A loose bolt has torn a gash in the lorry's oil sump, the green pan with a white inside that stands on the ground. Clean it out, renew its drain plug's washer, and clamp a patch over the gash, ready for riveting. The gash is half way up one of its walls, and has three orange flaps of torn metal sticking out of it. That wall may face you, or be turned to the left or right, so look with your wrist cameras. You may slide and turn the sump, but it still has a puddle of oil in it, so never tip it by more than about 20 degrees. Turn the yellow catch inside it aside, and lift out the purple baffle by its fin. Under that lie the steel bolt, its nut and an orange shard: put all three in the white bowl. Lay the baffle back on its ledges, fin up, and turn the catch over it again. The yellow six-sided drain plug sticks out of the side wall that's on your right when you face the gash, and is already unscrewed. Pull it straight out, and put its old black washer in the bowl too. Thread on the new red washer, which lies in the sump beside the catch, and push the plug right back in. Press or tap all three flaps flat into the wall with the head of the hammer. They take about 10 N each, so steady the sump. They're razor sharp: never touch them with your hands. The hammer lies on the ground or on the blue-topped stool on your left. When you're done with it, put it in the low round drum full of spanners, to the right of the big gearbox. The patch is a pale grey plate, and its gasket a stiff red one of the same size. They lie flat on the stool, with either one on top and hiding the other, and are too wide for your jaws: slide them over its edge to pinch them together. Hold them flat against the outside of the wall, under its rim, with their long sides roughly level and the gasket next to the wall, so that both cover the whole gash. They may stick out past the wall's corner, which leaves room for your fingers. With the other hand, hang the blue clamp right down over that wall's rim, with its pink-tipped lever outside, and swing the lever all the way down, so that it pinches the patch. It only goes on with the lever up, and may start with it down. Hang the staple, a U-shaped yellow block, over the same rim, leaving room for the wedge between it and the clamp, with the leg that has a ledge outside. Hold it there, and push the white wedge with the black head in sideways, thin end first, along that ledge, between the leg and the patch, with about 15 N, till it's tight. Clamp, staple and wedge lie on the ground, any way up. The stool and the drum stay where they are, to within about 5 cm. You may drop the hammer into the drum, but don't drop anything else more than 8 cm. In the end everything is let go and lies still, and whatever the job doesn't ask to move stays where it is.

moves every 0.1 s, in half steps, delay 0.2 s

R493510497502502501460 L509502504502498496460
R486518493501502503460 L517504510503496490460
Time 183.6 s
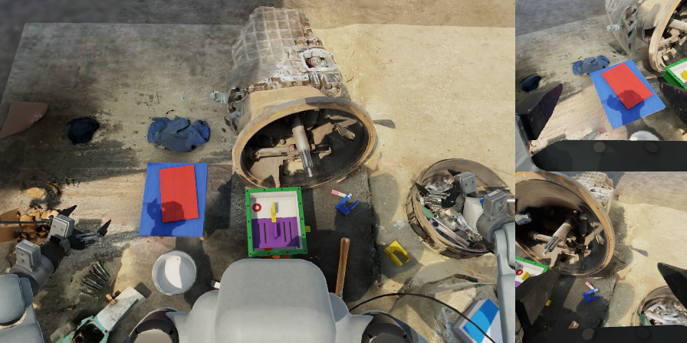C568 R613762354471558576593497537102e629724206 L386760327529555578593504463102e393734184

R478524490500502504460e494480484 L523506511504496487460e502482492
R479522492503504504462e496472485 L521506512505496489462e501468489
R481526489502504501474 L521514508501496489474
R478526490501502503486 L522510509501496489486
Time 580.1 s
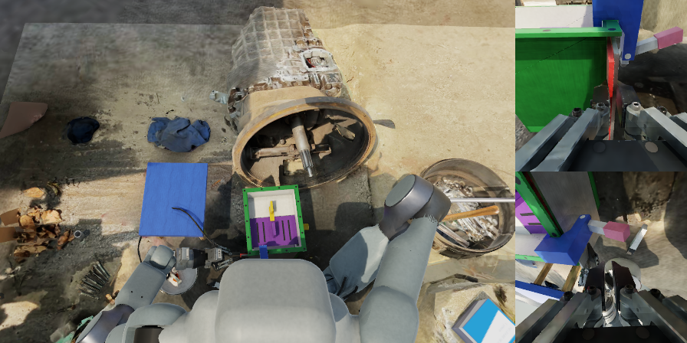C568 R498846298446579528491528404000e592729323 L485864315595528509509499400008e396782244

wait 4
R499512520
R499526539
R500536529
R500540504
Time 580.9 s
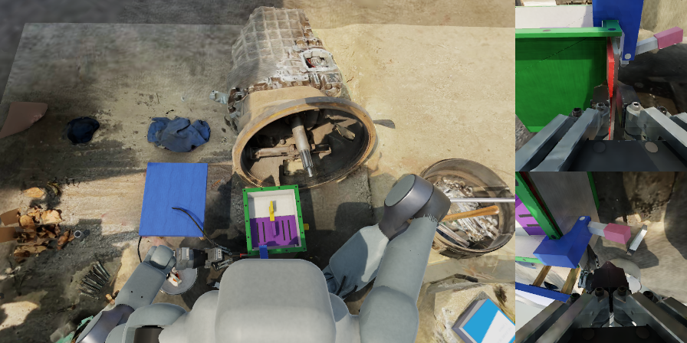C568 R498849302446579528491528404000e591730323 L485864315595528509509499400008e396782244

R501538485
R503536484
R501530485
R501528485
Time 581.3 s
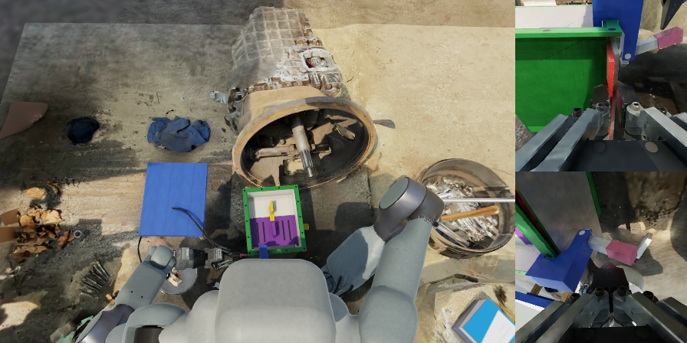C568 R498856300446579529490528404000e589735323 L485864315595528509509499400008e396782244

R500526491
R502528492
R502530496
R502532501
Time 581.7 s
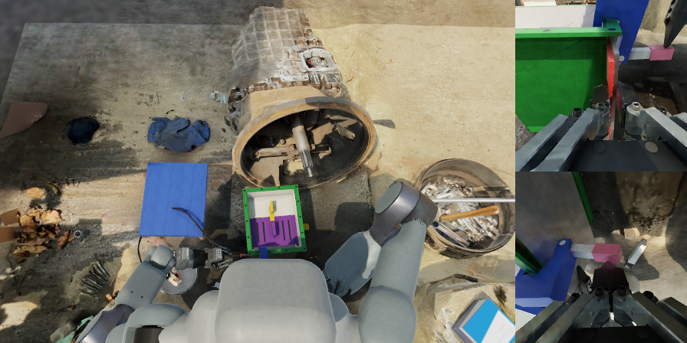C568 R498861298446579528490528404000e587740322 L485864315595528509509499400008e396782244

R501530507
R500530509e502520492
R499528515e502518492
R500528518
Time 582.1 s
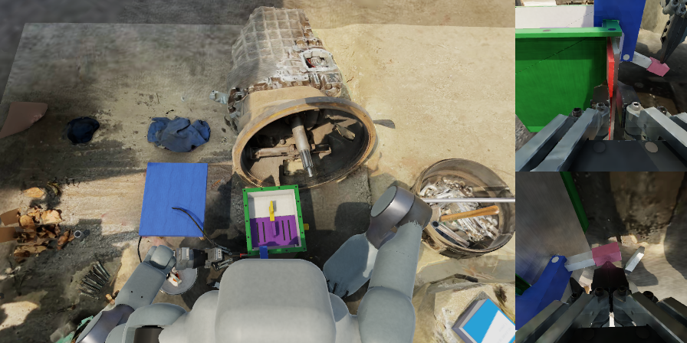C568 R498867298446579528491527404000e586743321 L485864315595528509509499400008e396782244

R498526523
R498524528
R500522533
R499518535
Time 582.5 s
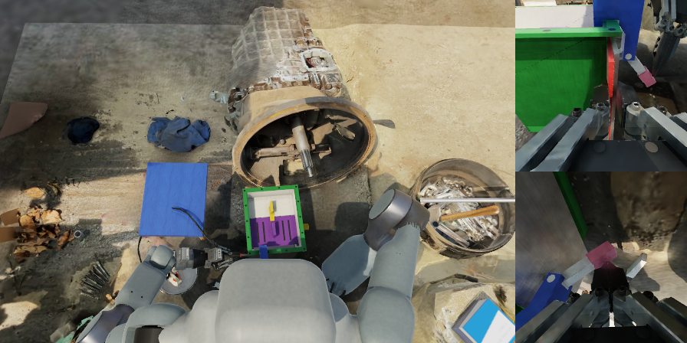C568 R497872301446579527491527404000e585746320 L485864315595528509509499400008e396782244

R500510527
R501504516
R502500510
R502500510
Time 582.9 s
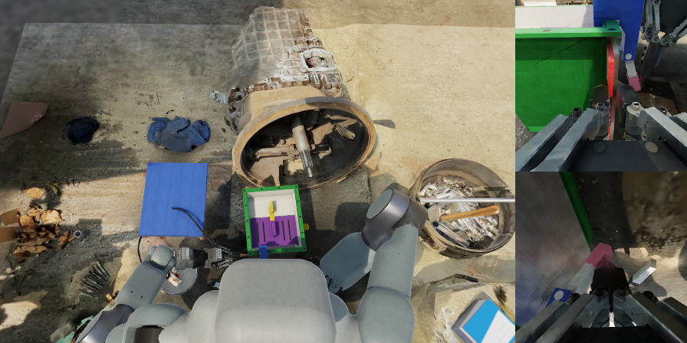C568 R497874304446580528491527404000e584746320 L485864315595528509509499400008e396782244

R502500510
R502500510
R503494490
R507490472
R505494471
R505472449
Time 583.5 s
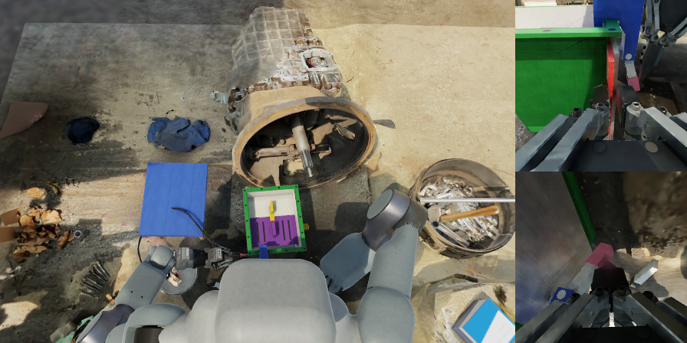C568 R498873304446579530490529405000e585746320 L485864315595528509509500400008e396782244

R505444438
R502460445
R497486470e512502493
R499498488e510504494
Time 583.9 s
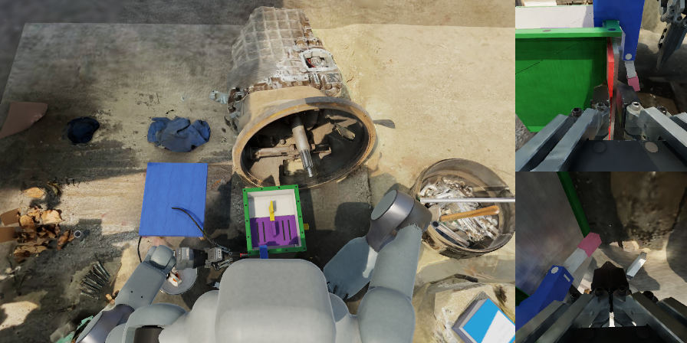C568 R499866296446579529490528405000e587745319 L485864316595528509509500400008e396782244

R499498488
R496498489
R496498489
R497500492
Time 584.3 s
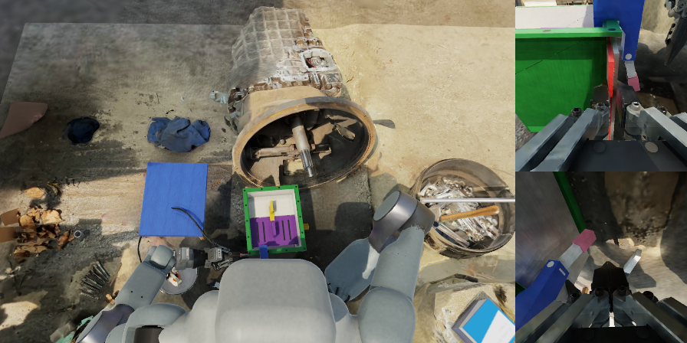C568 R499866296447579529490529405000e588746319 L485864316595528509509500400008e396782244

R498500495
hold
hold
hold
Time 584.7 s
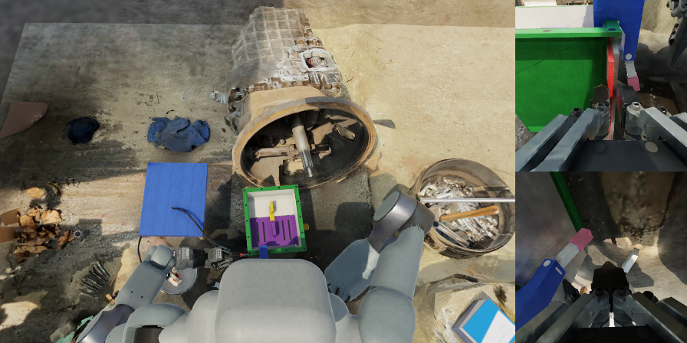C568 R499866295446579529490528404000e589745319 L485864316595528509509500400008e396782244

hold
R511498501499500497540 L500500500500500500517
R523498502498502495540 L500500500500500500517
R533500505498502495540 L501502498500500500513
R534500503496502494540 L503506488
R533498505495504496533 L502508487
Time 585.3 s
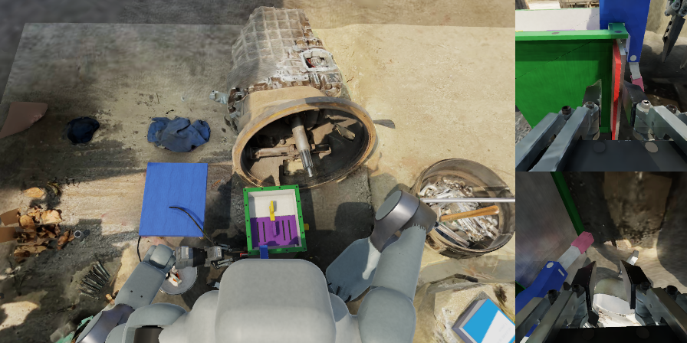C568 R502866295448581528491527404040e590744319 L485863317596528510511501401023e396782244

R531498506497502496520 L502506487
R533500505498502495507 L500506491e513508491
R531498506496502494500 L501504494e514510489
R531498504496504494500
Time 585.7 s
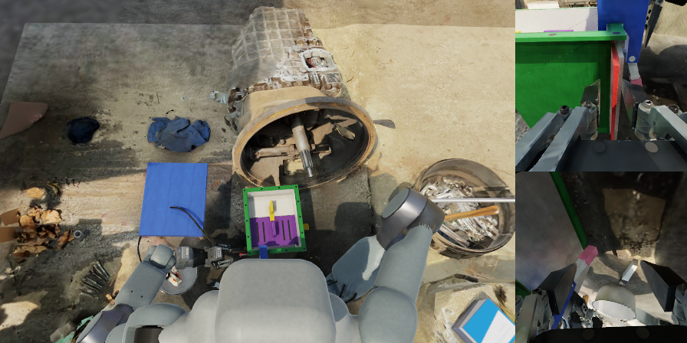C568 R508865296452583527490525404072e593740319 L485863316596528509509500400023e397782243

R532498507498504495500
R534500503495502496500
R533498505495502496500
R531498508498504495500
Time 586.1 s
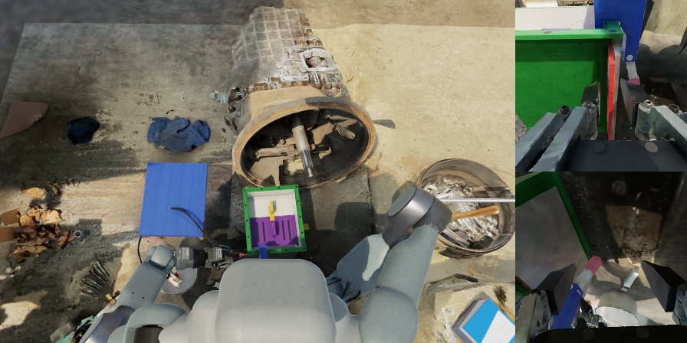C568 R515865297455586525490522403072e596736318 L485863316596528510510500400023e398783242

R531498504498504495500e522484491
R533498505496502494500e522484491 Le512508493
R531498506495502496500 Le514508494
R530498508497504496500 L488496501
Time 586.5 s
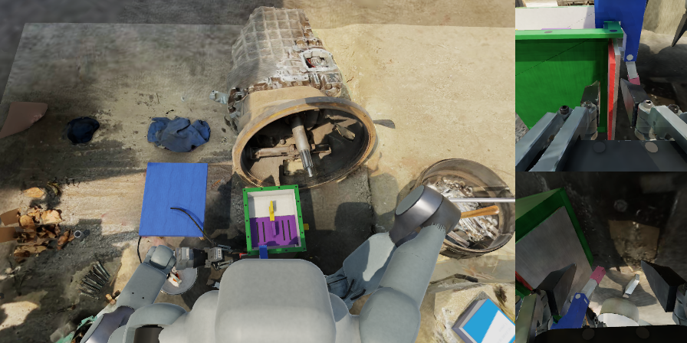C568 R520865297459588524489521403072e599732317 L485864316595528509509500400023e398783242

R533500505498504495500 L477494498
R531500504498504495500 L470492497
R531500506496502494500 L472492498
R533500505495502496500 L472492498e500500491
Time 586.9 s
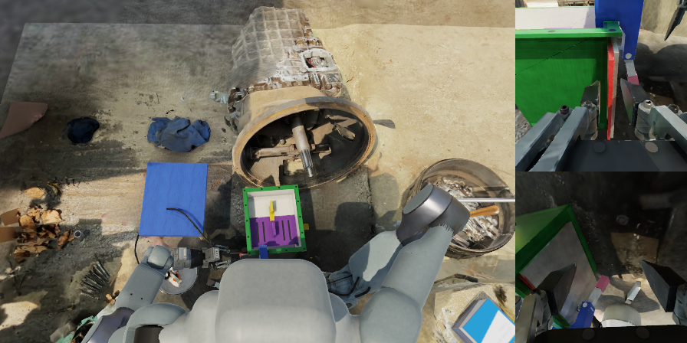C568 R526865299462589523487520403072e602729316 L482863316595528509510500400023e398783241

R533498509497504496500 L472492498e501500489
R534500508498504495500 L474492499
R531498506498504495500 L474492499
R531500506495504496500 L479486497502502501500
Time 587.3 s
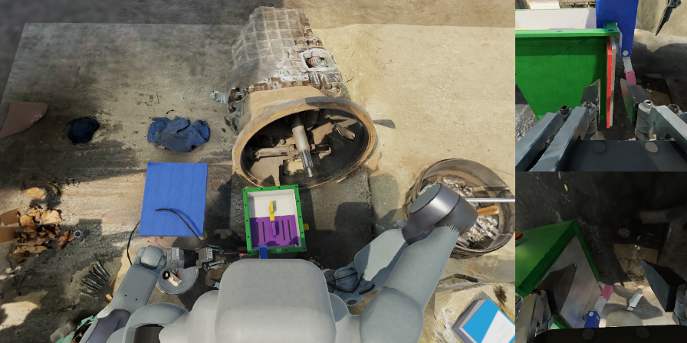C568 R532864300465591521486518403072e605725316 L477861315596528509510500400023e396781239

R532502507495504496500 L487480498505504503500
R532502511498504495500 L492476498507504503500
R532502511498504495500 L494478499507504503500
R534502512498504495500 L493478497505506503500
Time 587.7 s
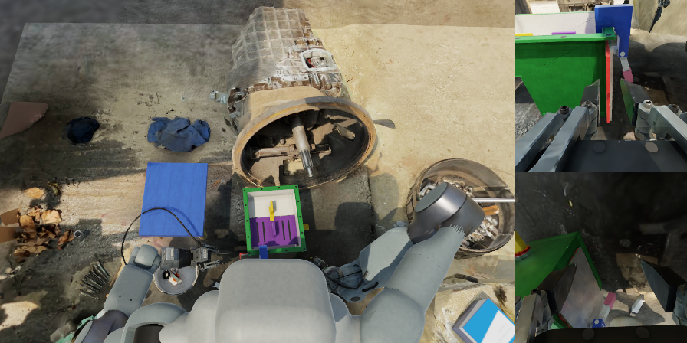C568 R538864300469593519485515402072e607721314 L473857315595529508508503400023e393779238

R536502513498506495500e520486485 L494478499505506504500
R535502510497506496500e520486485 L491478500506504505500
R532502513497504496500 L494478499507504503500
R531502515498504495500 L496478498507504503500
